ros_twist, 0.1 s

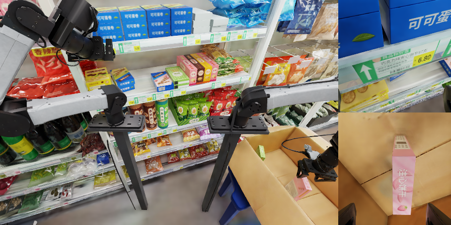R -60 -599 -271, 1 3 -100, -21 -98 -3, 68. L 110 275 223, 84 2 -54, 3 -100 1, 98. Camera -426 0 419, 76 4 -65, 4 -100 -2

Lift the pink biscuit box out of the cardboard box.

right_twist: {linear: {x: -0.001, y: -0.005, z: -0.013}, angular: {x: 0.00, y: 0.00, z: 0.00}}
right_gripper: {position: 0.068}
left_twist: {linear: {x: 0.000, y: 0.000, z: 0.000}, angular: {x: 0.00, y: 0.00, z: 0.00}}
left_gripper: {position: 0.098}
